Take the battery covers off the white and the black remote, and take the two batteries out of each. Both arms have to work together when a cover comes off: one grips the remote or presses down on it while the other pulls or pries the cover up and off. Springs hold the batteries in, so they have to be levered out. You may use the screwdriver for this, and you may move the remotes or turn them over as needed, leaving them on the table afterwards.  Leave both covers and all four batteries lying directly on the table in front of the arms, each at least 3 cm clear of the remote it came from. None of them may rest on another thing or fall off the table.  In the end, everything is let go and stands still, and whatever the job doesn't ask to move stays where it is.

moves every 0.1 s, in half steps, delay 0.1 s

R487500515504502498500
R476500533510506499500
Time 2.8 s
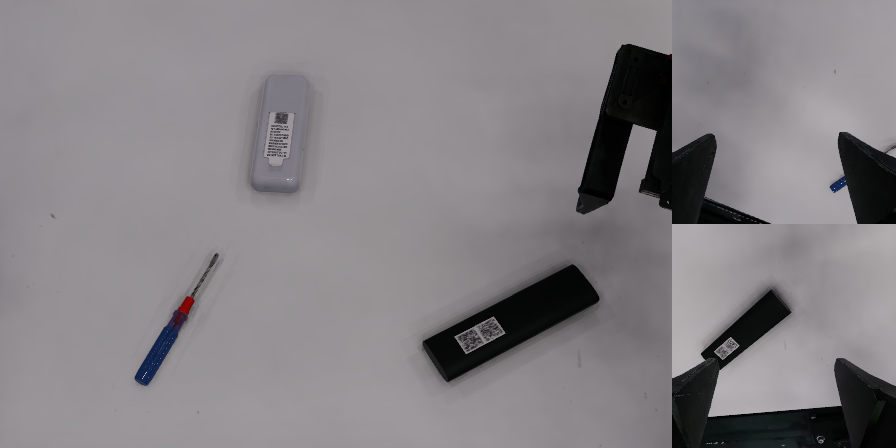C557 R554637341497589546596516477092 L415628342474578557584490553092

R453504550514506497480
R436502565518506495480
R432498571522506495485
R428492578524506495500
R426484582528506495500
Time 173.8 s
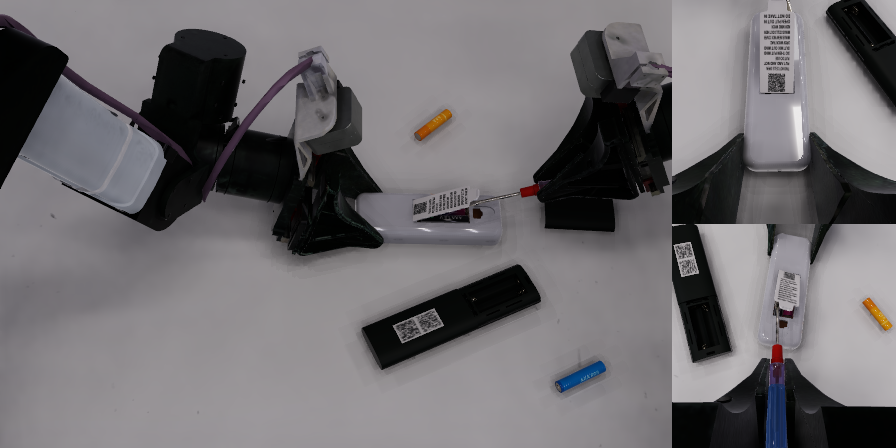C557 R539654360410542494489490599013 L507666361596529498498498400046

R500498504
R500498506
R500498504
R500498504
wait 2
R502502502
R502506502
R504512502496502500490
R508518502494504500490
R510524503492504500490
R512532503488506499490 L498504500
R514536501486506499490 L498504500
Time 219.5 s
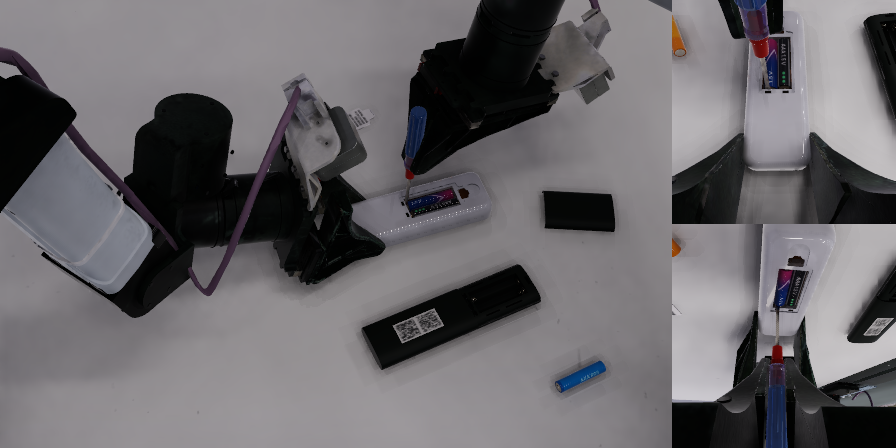C557 R514652364482598489543498410013 L505666359591529530532499405046

R510500499
R510500499
R508500498
R506500498
R504500498
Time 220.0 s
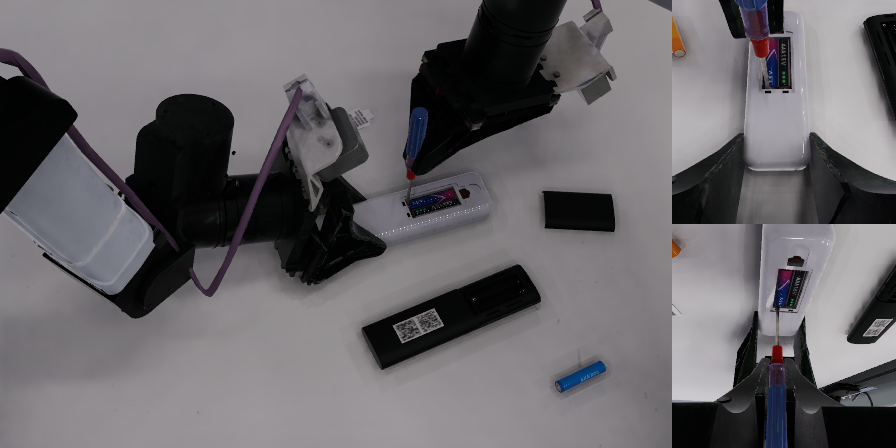C557 R514652364483598490543498410013 L505666359591529530532499405046

R504500498
R504500498
R504500498
R504500498
R504500498
R502500498
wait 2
R504500496500502494490
R506502496501502488490
R506502496503504478490
R504500494506504470490
R500500494508504462490
R494500492508504462490
R490500493508506464490
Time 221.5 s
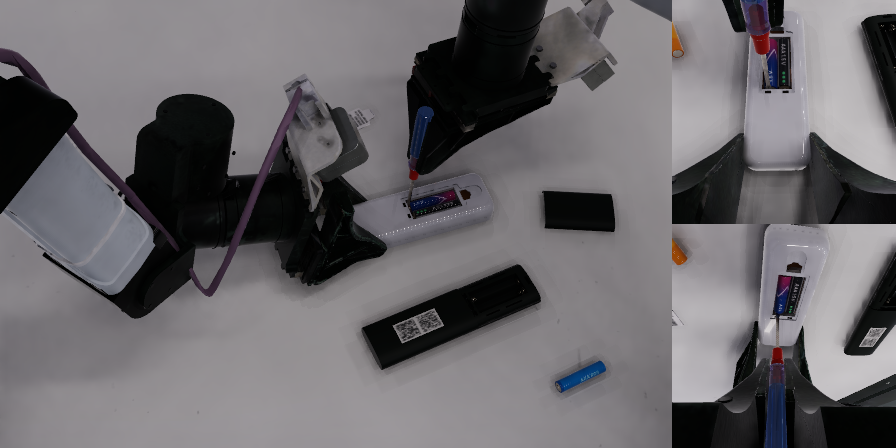C557 R515651364499600497544497410013 L505666358591529529531498405046

R490506495506506466490
R490512499506508470490
R490514501505508472490
R492514504503508476490
R492514504503506480490
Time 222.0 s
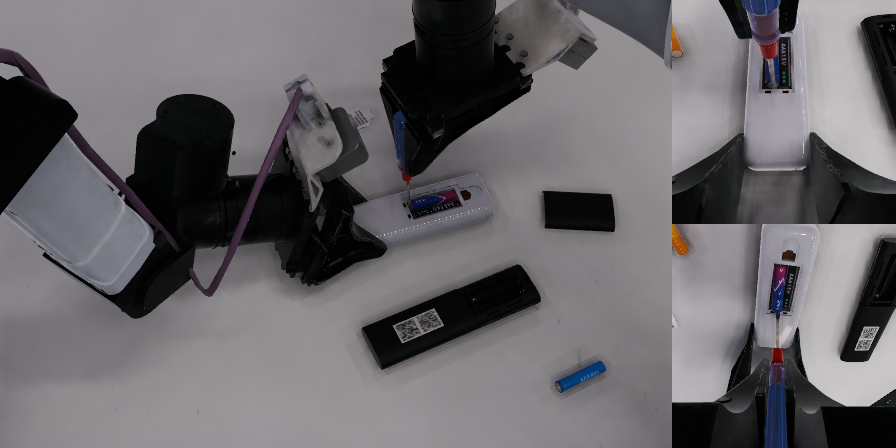C557 R513649362516599503544495410013 L505666358591529529531498405046

R494514506501506486490
R489512509502506494490
R475510513502506504490
R465510514501506510490
R457508514501506514490
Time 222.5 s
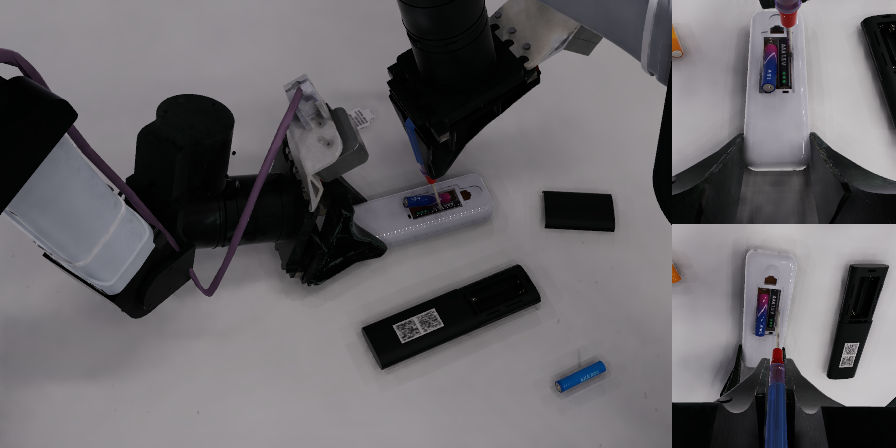C557 R518649362529596503543490410013 L505666358591529529531498405046

R455508512501506514490
R451508509501506516490
R447506509499506518490
R443502509501506520490
R441500509501506522490
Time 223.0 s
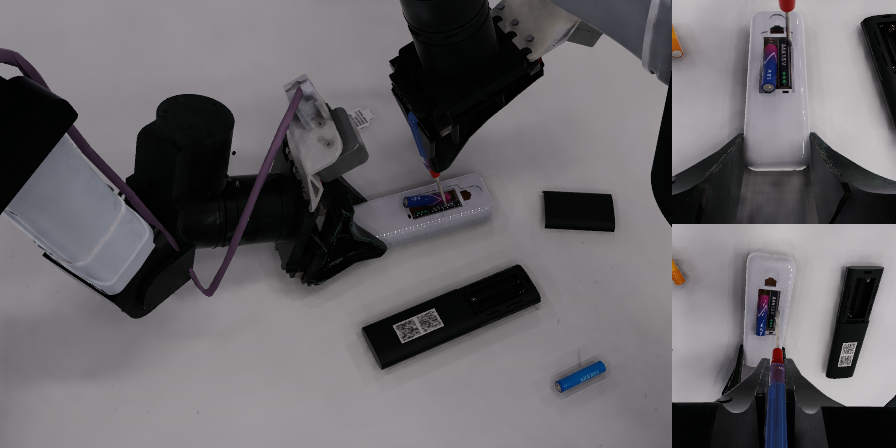C557 R518647362530595504543490410013 L505666358591529529531498405046

R444498507501504524490
R442494505503504524490
R442492507503504524490
R442490507505504526490
R442490507505504526490
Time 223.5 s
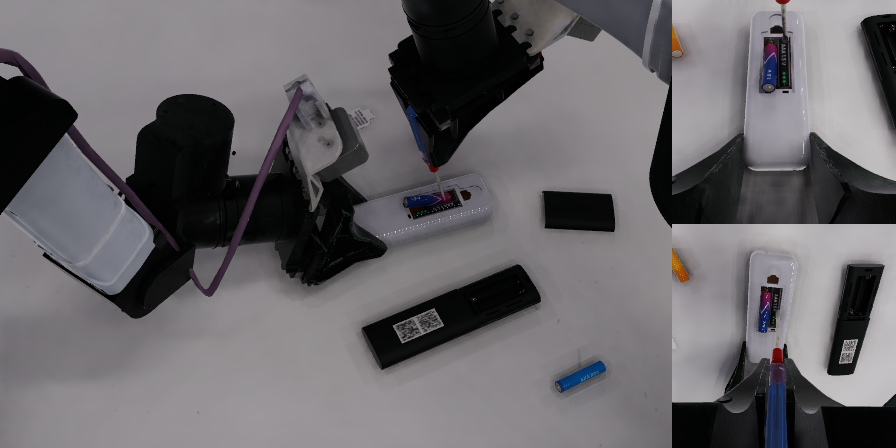C557 R518646363530595505543491410013 L505666358591529529531498405046

R444494505503504524490
R444494505503504524490
R444494505503504524490
R444494505503504524490
R444494507503504524490
R446496505503504524490
R454500506501504520490
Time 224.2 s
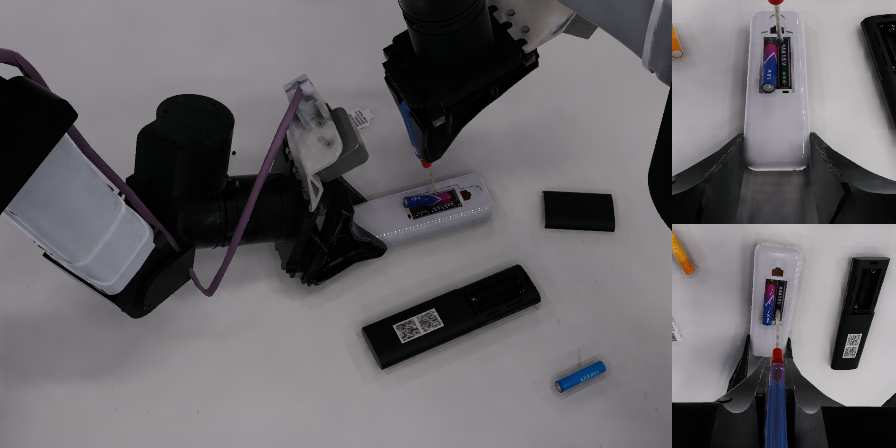C557 R515644363526596506543494410013 L505666358591529529531498405046

R468504502499502516490
R482504501497502510490
R492506500
R500506500
R504504500
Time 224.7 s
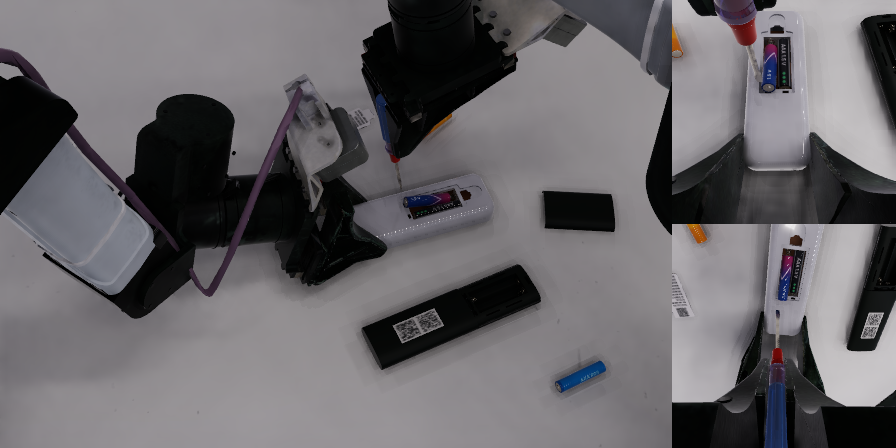C557 R510644363518598506542498409013 L505666358591529529531498405046

R506504500
R506504500
R506504500
R506504500
R506504500
R506504500
R506504500
R504502500
R504500498
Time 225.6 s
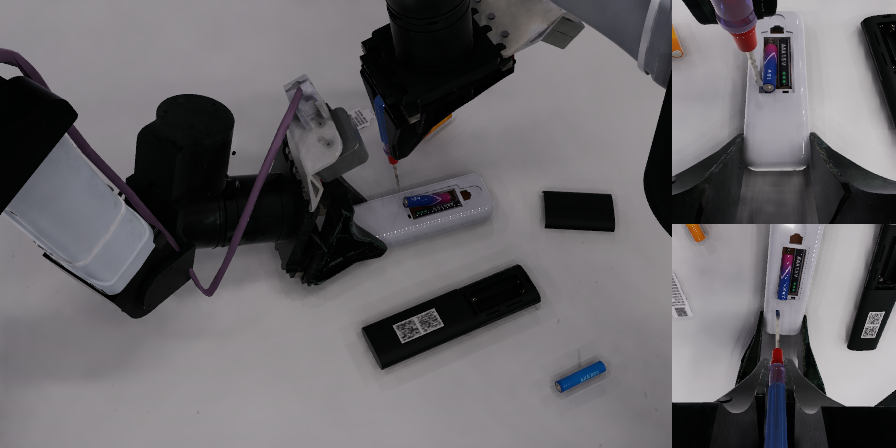C557 R510645363518598505541497409013 L505666358591529529531498405046

hold
R504500498
hold
R502498500
R502496500
R506492504504496502490
R509490511506496504490
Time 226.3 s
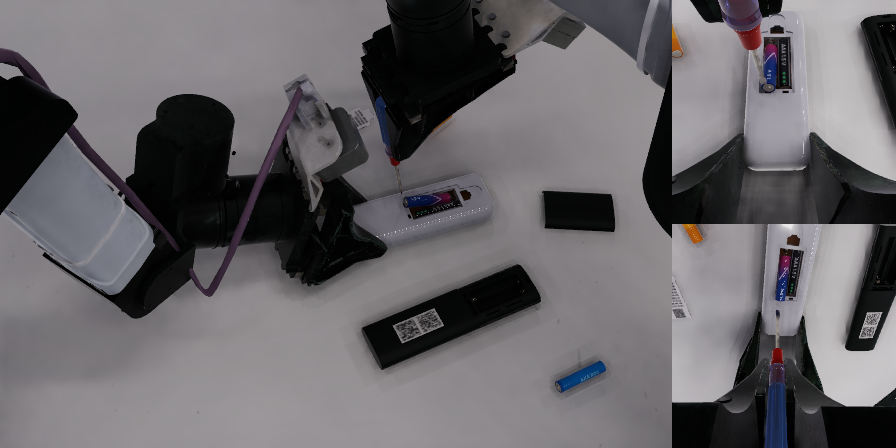C557 R510645363519598505542496409013 L505666358591529529531498405046

R527488513510496509490
R545486516513494513490
R543484514513496513490
R537474518515496515490
R523476515513496515490
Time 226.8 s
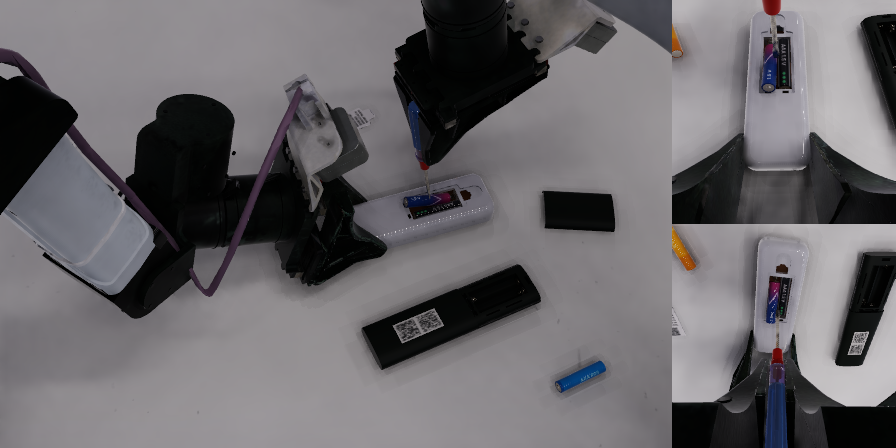C557 R518645365517598507542499409013 L505666358591529529531498405046

R524490507509496511490
R520494503506498508490
R516496503506500508490
R510496503504500508490
R506498498502500506490
